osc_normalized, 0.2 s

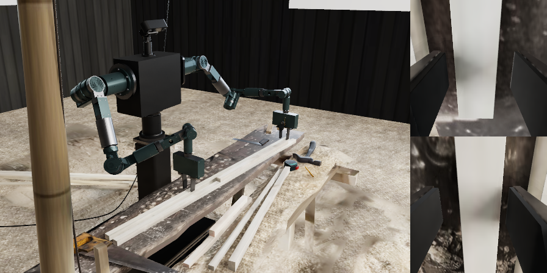R 360 -170 29, 0 0 -100, 99 -11 0, 39. L 451 703 27, 1 0 -100, -100 9 -1, 39. Camera 1331 -1483 870, -52 78 -34, 83 56 0

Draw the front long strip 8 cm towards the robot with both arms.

[0.000, 0.006, -0.014, 0.000, 0.000, 0.000, 0.04, 0.005, 0.001, -0.010, 0.000, 0.000, 0.000, 0.03]
